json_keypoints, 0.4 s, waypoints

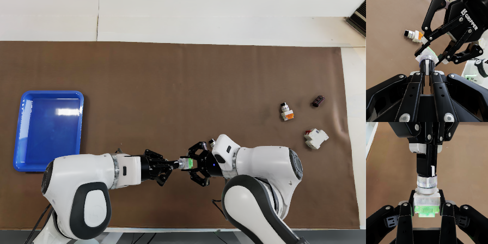R 409 -19 178, -5 70 -71, 100 7 0, 38. L 406 20 212, 2 -73 -68, -67 -51 54, 9. Camera 454 2 875, 14 -2 -99, 0 -100 2
{"right": {"points": [414.9, -103.3, 263.5, 380.3, -21.0, 178.2, 438.0, -17.2, 178.1]}, "left": {"points": [403.6, 107.9, 293.2, 396.2, 12.3, 219.7, 415.7, 27.2, 204.0]}}

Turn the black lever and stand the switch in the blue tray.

{"right": {"points": [415.0, -103.3, 263.5, 399.1, -19.8, 178.2, 419.3, -18.5, 178.2]}, "left": {"points": [402.5, 109.2, 293.0, 400.0, 14.8, 218.2, 410.2, 26.9, 205.3]}}
